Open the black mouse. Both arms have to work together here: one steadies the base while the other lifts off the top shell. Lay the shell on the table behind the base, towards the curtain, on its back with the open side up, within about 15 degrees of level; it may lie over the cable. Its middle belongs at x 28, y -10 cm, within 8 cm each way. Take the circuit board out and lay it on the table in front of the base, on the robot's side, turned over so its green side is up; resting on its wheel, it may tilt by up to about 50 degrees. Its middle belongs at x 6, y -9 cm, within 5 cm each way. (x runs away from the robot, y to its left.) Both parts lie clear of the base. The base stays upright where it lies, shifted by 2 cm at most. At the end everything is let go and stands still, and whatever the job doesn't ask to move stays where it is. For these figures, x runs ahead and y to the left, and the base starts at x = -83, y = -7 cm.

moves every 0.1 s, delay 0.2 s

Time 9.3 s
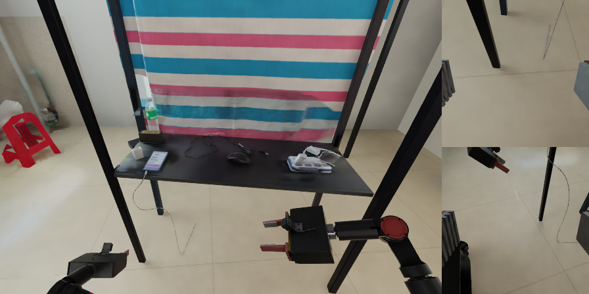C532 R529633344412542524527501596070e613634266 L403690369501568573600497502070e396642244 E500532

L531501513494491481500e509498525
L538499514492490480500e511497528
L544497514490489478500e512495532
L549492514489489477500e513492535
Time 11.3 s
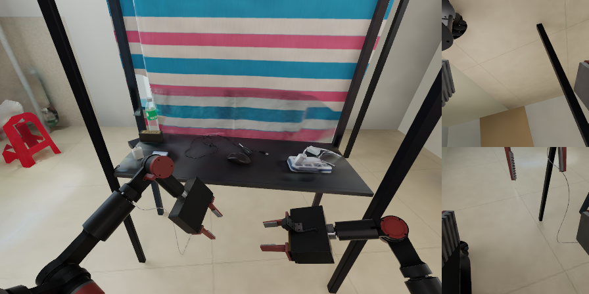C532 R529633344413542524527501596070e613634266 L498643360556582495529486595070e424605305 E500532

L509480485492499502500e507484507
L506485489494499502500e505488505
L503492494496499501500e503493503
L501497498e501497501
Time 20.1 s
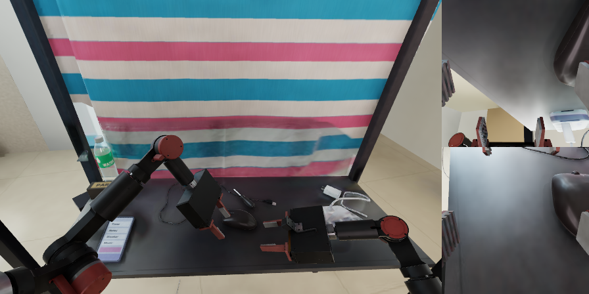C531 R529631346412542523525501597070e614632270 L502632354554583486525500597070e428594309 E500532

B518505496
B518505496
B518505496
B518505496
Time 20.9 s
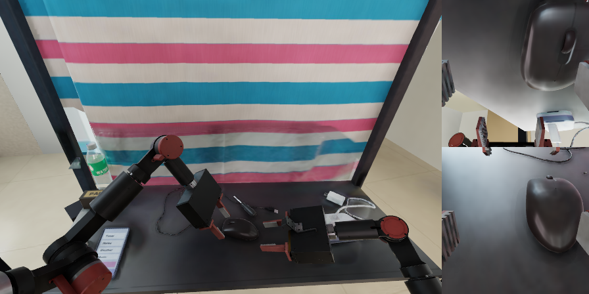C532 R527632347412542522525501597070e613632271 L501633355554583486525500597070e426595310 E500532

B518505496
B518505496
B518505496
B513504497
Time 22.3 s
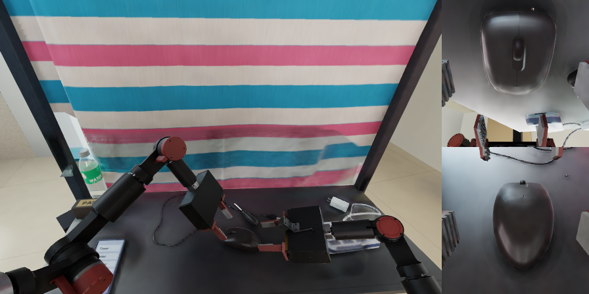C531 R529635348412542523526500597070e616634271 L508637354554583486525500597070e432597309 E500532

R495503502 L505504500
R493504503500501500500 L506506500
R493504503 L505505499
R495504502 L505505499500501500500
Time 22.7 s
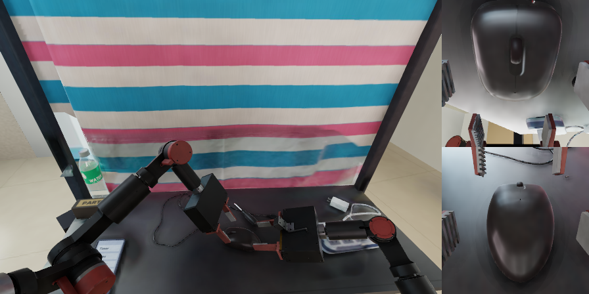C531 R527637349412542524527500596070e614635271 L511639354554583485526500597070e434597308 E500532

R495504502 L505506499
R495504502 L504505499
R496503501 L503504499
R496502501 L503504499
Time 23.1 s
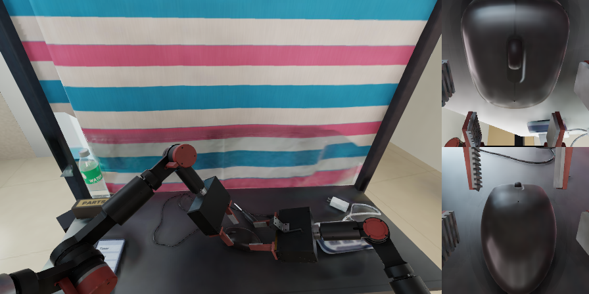C531 R525639350413542524527501596070e612635271 L512642354554583485527500596070e435597308 E500532

R496503501 L503504499
R497503501 L502503500
R497502501 L502503500
R497502501 L502504499
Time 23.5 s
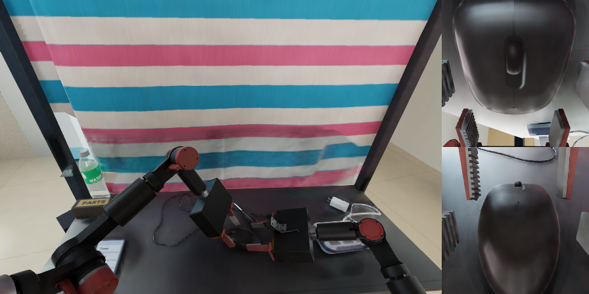C531 R523640351413542524527501596070e611635271 L513643354554583485527500596070e436597308 E500532

R497502501 L502503499
R497503501 L502503499
R497503500 L502503500
R497502500 L502503500
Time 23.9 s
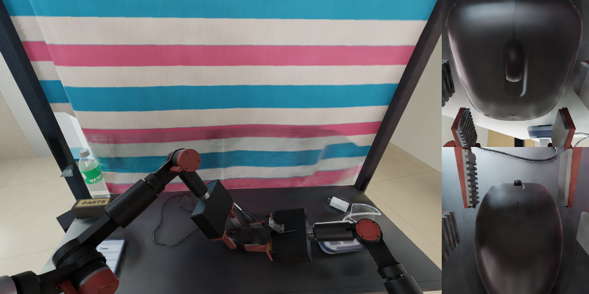C531 R522641351413542524527501596070e610635271 L514645353554583485527500596070e436597307 E500532

R497502501 L502504499
R497503501 L502503499
R497503501 L502503500
R498501500 L502502500
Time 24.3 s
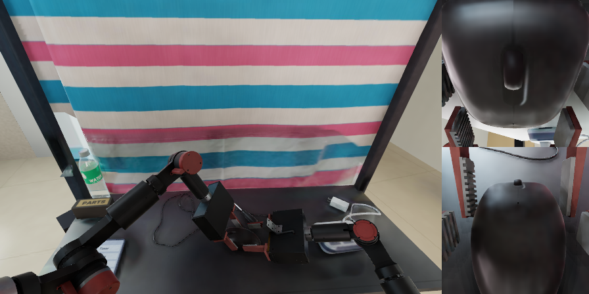C531 R521642351413542524527501596070e609636272 L515646353554583485527500596070e437597307 E500532

hold
hold
hold
hold
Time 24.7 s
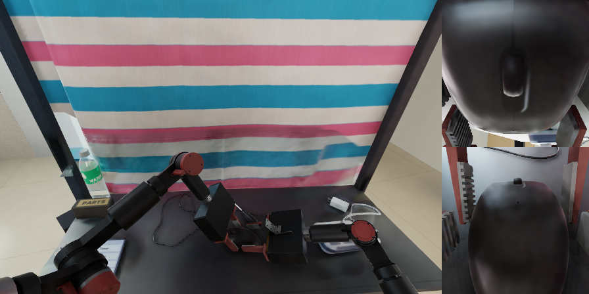C531 R520642351413542524527501596070e609636272 L516647353554583485527500596070e437598307 E500532

R499502501 L499502500501500500495
R499503501 L499503500500500500495
R499502500 L499503501500500500493
L500501501500500500493
L500500500500500500493
L500500500500500500493
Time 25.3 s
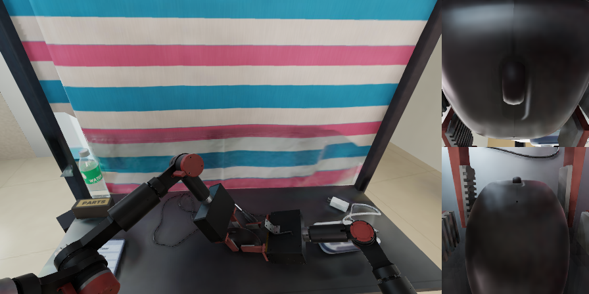C531 R520643352412542524527500596070e609636272 L516648353554583485527500596063e437598307 E500532

L500500500500500500493
L500500500500500500495
R500500500500500500460 L500500500500500500495
R500500500500500500460 L500500500500500500506
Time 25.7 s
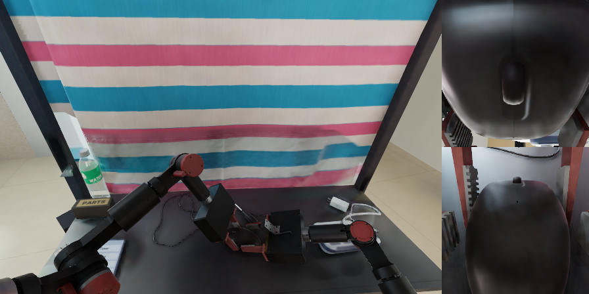C531 R520643352412542524527500596070e609636272 L516648353554583485527500596061e437598307 E500532

R500500500500500500460
R500500500500501500460
R500500500500500500460
R500500500500500500460
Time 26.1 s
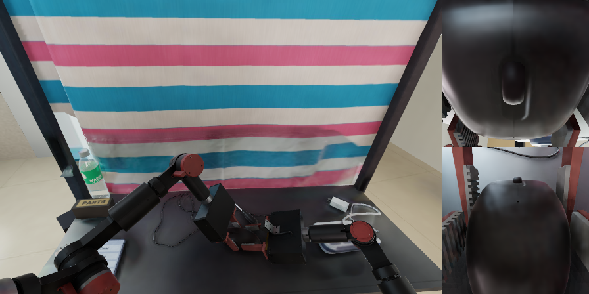C531 R520643352413542525527500596060e609636271 L516648353554583485527500596061e437598307 E500532

R500495500
R500491500
R500489500
R500488500
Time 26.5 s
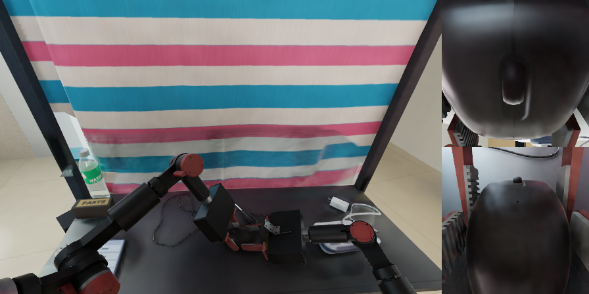C531 R520643352413543525527500596060e609636272 L516647353554583485527500596061e437598307 E500532

R500488500
R500487501
R499490500 L498501501
R499494500 L498501501
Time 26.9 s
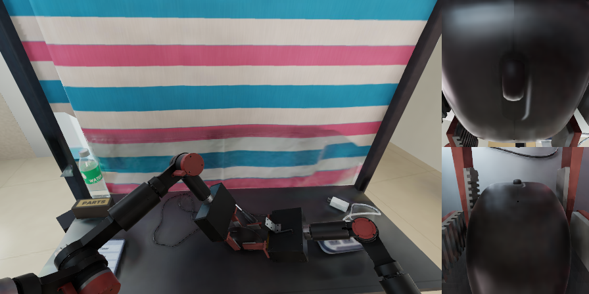C531 R521641352414545524528501596060e609635273 L517646353555582485528499596061e437598307 E500532

R499496500 L498501500
R499496500 L498501501
R499496500 L498502501
R499497500 L499501501
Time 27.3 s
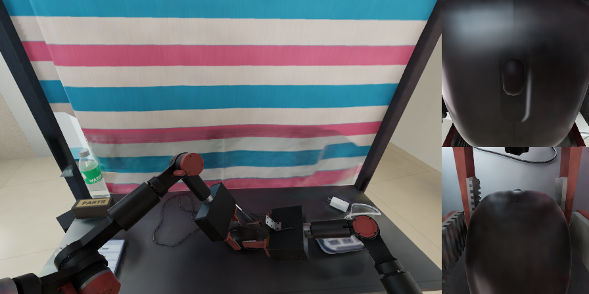C531 R521639352414544524527500596060e609635273 L517646353555582485528499596061e437598307 E500532

R500498500
L498501500
hold
hold
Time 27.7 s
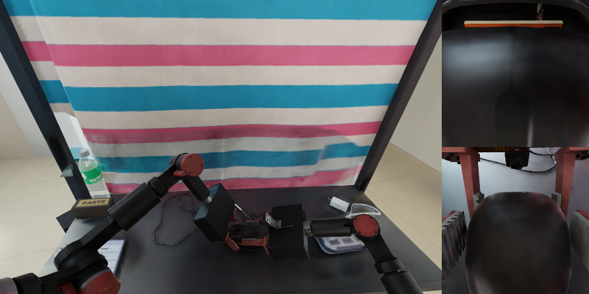C531 R520637352413542525527501596060e609635274 L516648353554583485527500596061e437598307 E500532

hold
R500495500 L499497500498500494514
R500490500 L498494500497500488510
R501488500 L497494501496499486505
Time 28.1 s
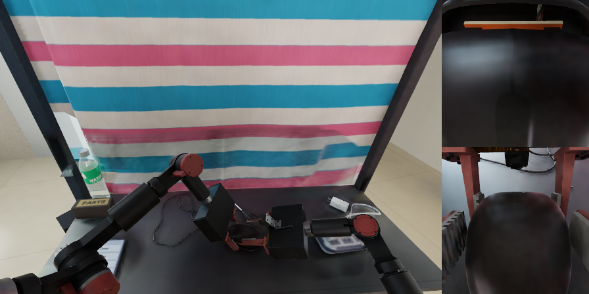C531 R520637352413542525528501596060e609635274 L516647353555582484527500596063e436599306 E500532

R502488500499500500490 L497493501496499486500
R503488500497502500490 L497493501496499486500
R504488500496503500490 L497493500495499485500
R506489500496504500490 L497493500495499485500
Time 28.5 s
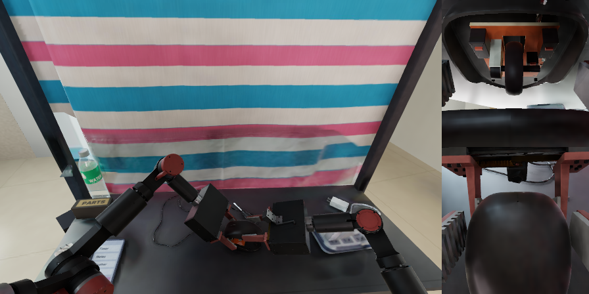C531 R520631351413542525529503596060e609633276 L514644353572566481527499596070e431604305 E500532

R507489501495504500490 L497493501496499486500
R507490500494504500490 L497492501496499486500
R507490500494505500490 L497492501496499486500
R504494500497503499490 L498496500497499492500
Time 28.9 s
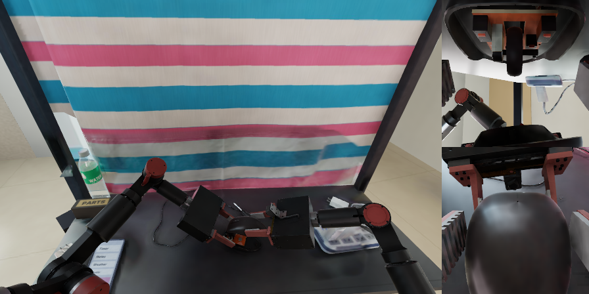C531 R523627351414544526533510594060e610632278 L513642353584550478526499597070e428607304 E500532

R501498500
hold
hold
hold
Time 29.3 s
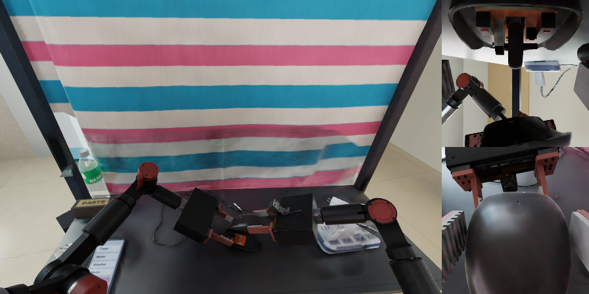C531 R524625352415546527537513592060e611632279 L512641354588541478525500597070e426608303 E500532

L500501500500500500460
L500502500500500500460
L500501500500500500462
L500500500500500500474
L500500501500500500486
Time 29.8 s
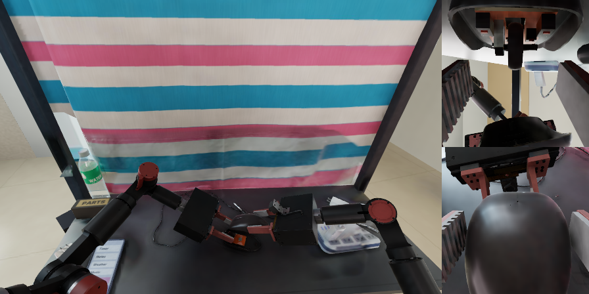C531 R524625352415546527537513592060e611632279 L512641354588541478524500597043e426608303 E500532

L500500500501500500495
hold
hold
hold
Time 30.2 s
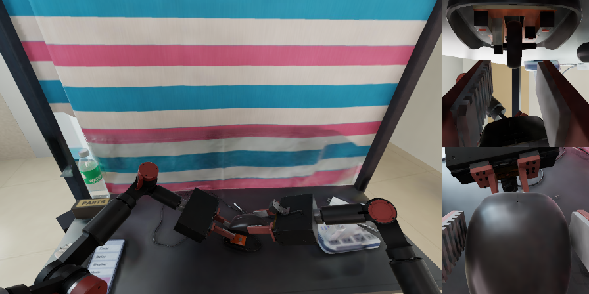C531 R524625352415546527537513592060e611632279 L513641354589541478524499597025e426608303 E500532

hold
hold
R502500506496503500506 L500501501500500500495
R504500511492507500500 L500502501500500500495
R504500513492509500500 L500501501500500500493
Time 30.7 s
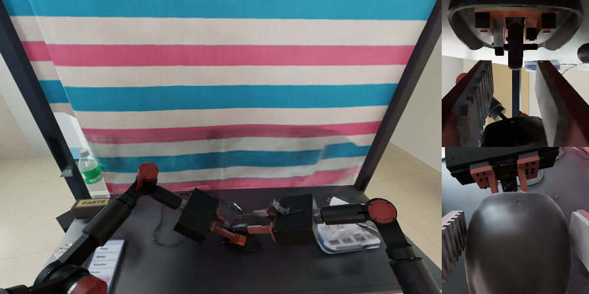C531 R524625352416547528538515591060e610631279 L512641354588541478524500597022e426608303 E500532

R504500513492509500506 L500500500500500500493
R504500512491508500500 L500500500500500500493
R504499513491508500500 L500500500500500500493
R504499513492509500500 L500500500500500500494
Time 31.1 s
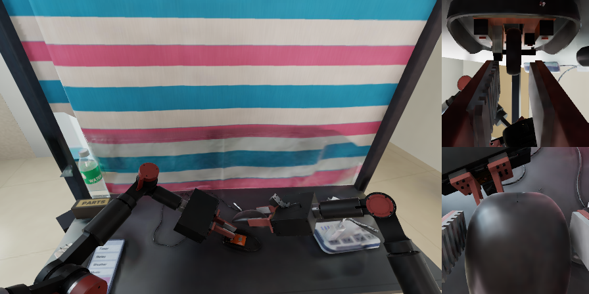C531 R526626358420551532550527582060e609630282 L512641354588541478524500597015e426608303 E500532

R504499512492509500500 L500500500500500500495
R502499507495505500500 L500500500500500500495
R502499507496504500500 L500500500500500500495
R502500508494506500500 L500500500500500500495
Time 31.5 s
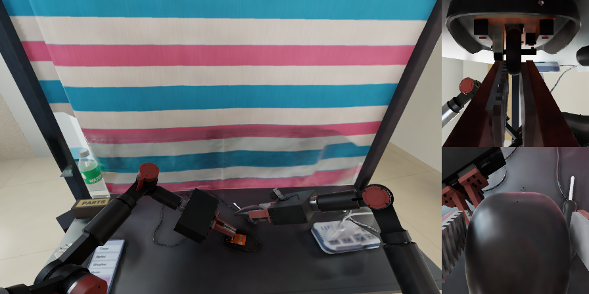C531 R528625362424555535559536573060e608628286 L512641354588541478524500597006e426608303 E500532

R502500508495506500500
R502499507496505500500
R503500507496505500500 L500500500500500500506
R502500507496505500500
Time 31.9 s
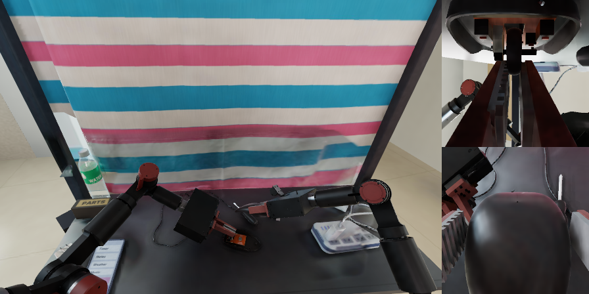C531 R529626365427557537564540565060e606627288 L512641354588541478524500597005e426608303 E500532

R501499506496504500500
R499495506495506501500 L500494500
R498492507493508502500 L500488500
R497490508493508502500 L500486500
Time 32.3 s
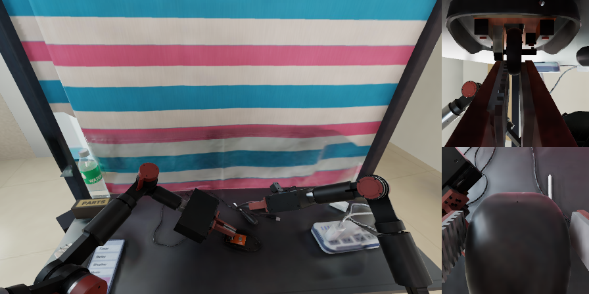C531 R529625368429560538569545557060e605625290 L512641354588541478524500597006e426608303 E500532

R497489508493508502500 L500487500
R498494504496504501500 L500492500
R499498501 L500497500
L500500500
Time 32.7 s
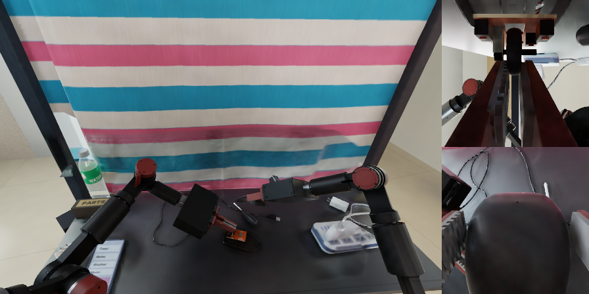C531 R528622371432562540573552544060e602623293 L513636354589541478524500597006e426608303 E500532

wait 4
R500500500487513508500 L497499496507502498500
R500500500473526517500 L495499492514504496500
R499500499469528519500 L494502490515504496500
R500500500469528519500 L494501490515503497500
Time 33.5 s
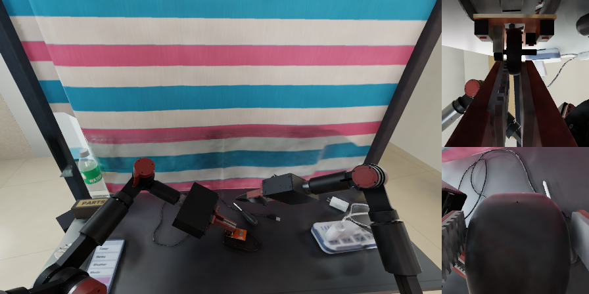C531 R529622371433562541572568516060e598623293 L512635353589540480527489596006e425612301 E500532

R494501502478520513500 L494501490516503497500
R489502504487512508500 L494501490516503497500
R488503505489510507500 L494501490516503497500
R488503506490509506500 L494501490516504498500
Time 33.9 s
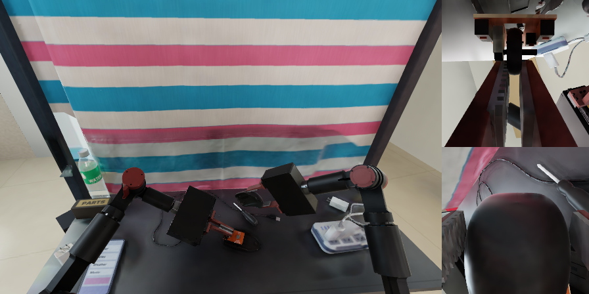C531 R526622372433562540555578470060e591623292 L509635349590540485530465589006e423620294 E500532

R487503506490509506500 L494501490516504498500
R488503506489510506500 L494500491516503498500
R488503506489510506500 L494501491515503498500
R487502505490510507500 L493501490516503499500
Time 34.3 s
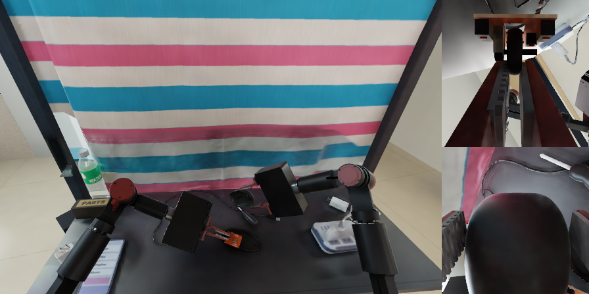C531 R522624375433563540542576450060e585622292 L507635345591540490533443575006e420626288 E500532

R487502505490510507500 L493500490516503499500
R488503506489510506500 L494501491516504499500
R488503506489510506500 L497501495530512498500
R488502506490510506500 L499501498545519498500
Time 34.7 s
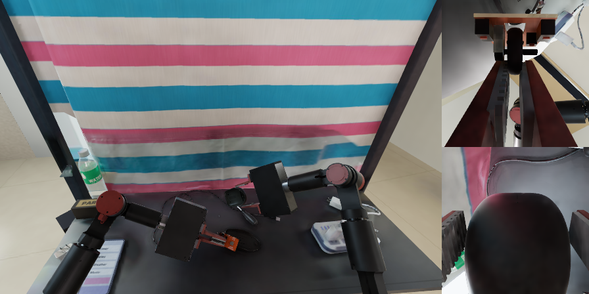C531 R517625377433563540527571435060e580621292 L504635341591541495535428560006e417630283 E500532

R488503505490510506500 L499500500548521497500
R488503505489510507500 L499500500547521497500
R487503506489510507500 L500500500547521498500
R488502506490510506500 L500500500548521498500
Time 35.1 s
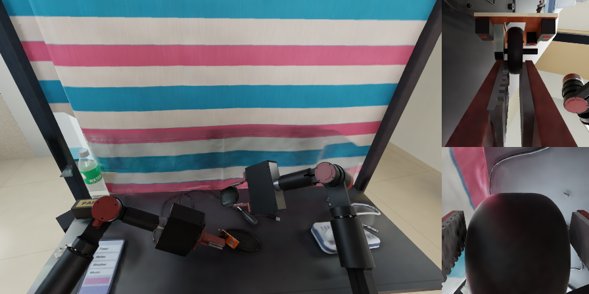C531 R512627379434563540510561421060e574619292 L504635340591540496540409492006e411631282 E500532

R488502506490510506500 L500500500548521498500
R488502506490510506500 L499500500548521498500
R487503505490510506500 L499501500530514498500
R487503505490510507500 L499503499511505499500
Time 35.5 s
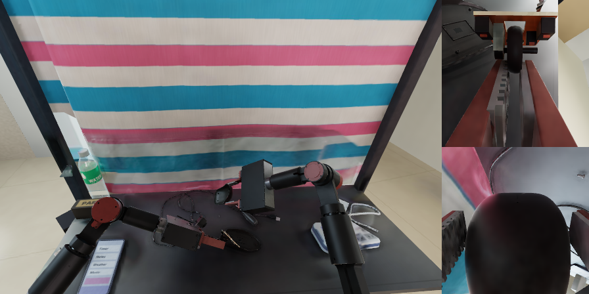C531 R507628382434563540492547412060e569617292 L504635340591541496523442422006e406630284 E500532

R488502506489510507500 L499504498507503499500
R488502506489510506500 L499505498507504499500
R488502506490510506500 L498504498507503499500
R488503506490510506500 L498504498508503499500
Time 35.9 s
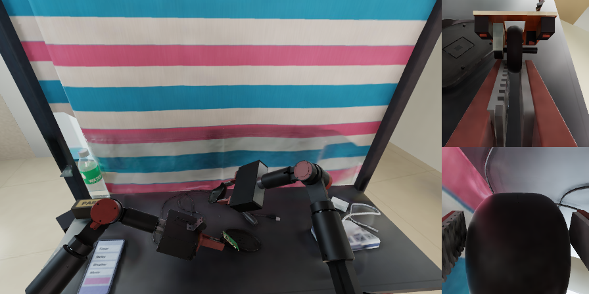C531 R502629384434564540474530408060e565614293 L503636340592540496513461409006e404630284 E500532

R488503506490510506500 L499505498508503499500
R488502505490510506500 L499504498507503499500
R488504505491509506500 L499504497507503499500
R489505506492509505500 L499504498507503499500
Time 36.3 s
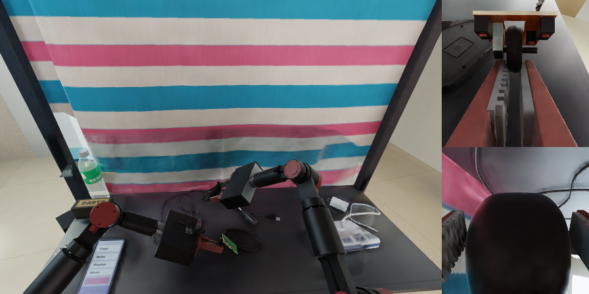C531 R496631387435564540455511411060e561611293 L503638339592539496507474404006e403630282 E500532

R490507505494506504500 L499505498508504499500
R491508504496503503500 L499504498508504498500
R494511503 L498505498507503499500
R496511503 L498505498507503499500
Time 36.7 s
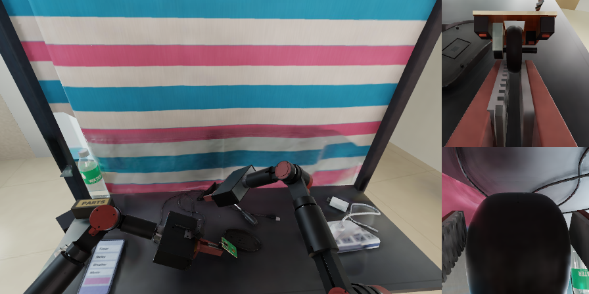C531 R492634389435564540447499415060e559609294 L503640338593538496501485401006e402631281 E500532

R498507502 L499503499504502499500
R502506499 L500503499503501499500
R504507498 L500503499505501499500
R503508498 L499503499504501500500
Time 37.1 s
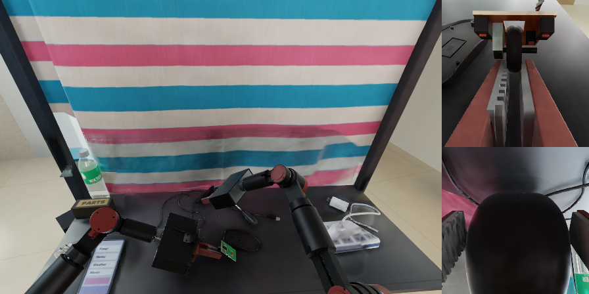C531 R491638389435564540447499415060e559609294 L502642337593537496498493400006e402632280 E500532

R503507498 L499503499503501500500
R504506497 L500503499
R505505497 L500503499502501499500
R504505498 L499503500
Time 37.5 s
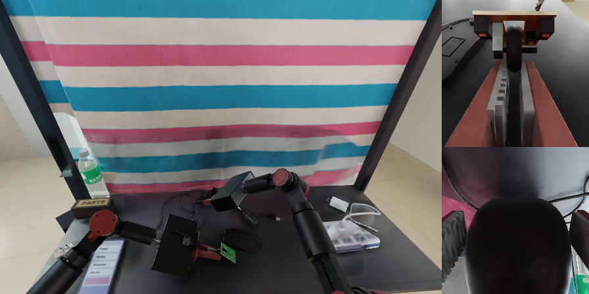C531 R492640389434563541447499416060e560610292 L502643337593537496497498400006e401632279 E500532

R503505498 L500503500
R503504498 L500502500
R503504498 L500502500
R502504498
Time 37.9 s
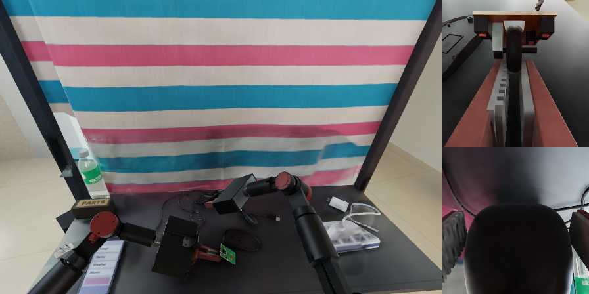C531 R494641388434563541447499416060e560612291 L502644337593536496496499400006e401633278 E500532

R502504498 L500502500501501500500
R502503499
R502502499
R502502499 L500501500
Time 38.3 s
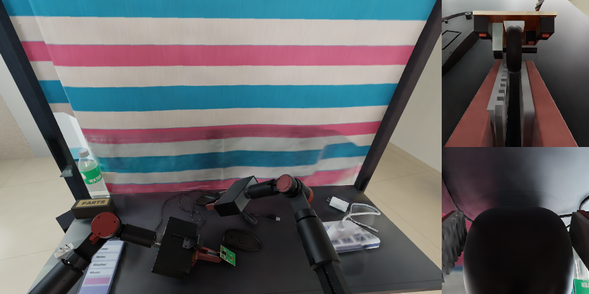C531 R495643387434563541447499416060e561613290 L502645337593536496495500400006e401633278 E500532

R502503499 L500502500
R502503498
R502503498 L500501500
R502504498 L500502500
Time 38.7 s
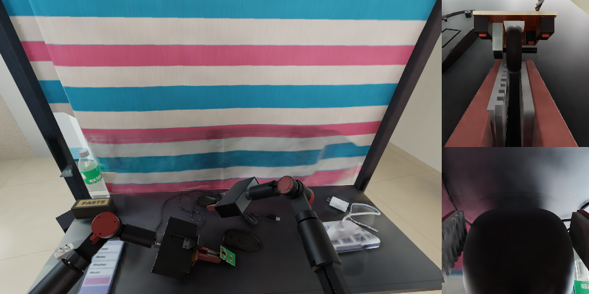C531 R495644387434563541447499416060e561614290 L502646337593536496495500400006e401633278 E500532

R502504499 L500502500
R502503499 L500502500
R501501499
hold
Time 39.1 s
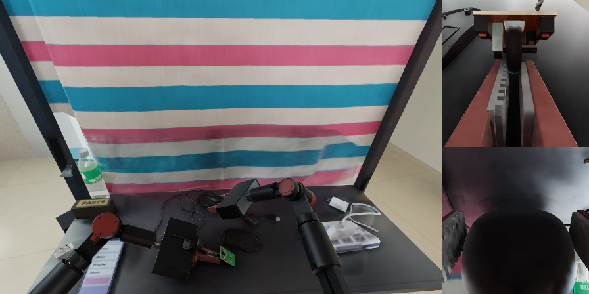C531 R496645386434563541447499416060e561615289 L502646337593536496495500400006e401633278 E500532

hold
hold
R500501500500500499514 L500500500500500500540
R500500500500500499510 L500500500500500500540
R500500500500500500505 L500500500500500500532
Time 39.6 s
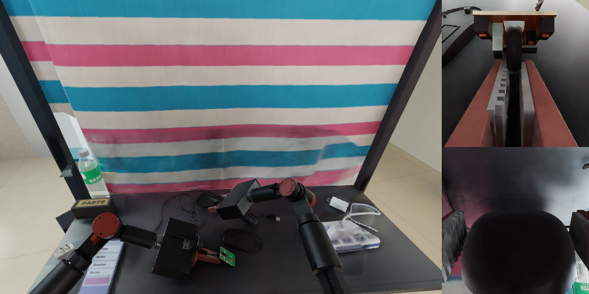C531 R496645386435564541447499415062e561615289 L502647337593536496495500400010e401633278 E500532

L500499500500500500520
L500499500500500500508
hold
hold
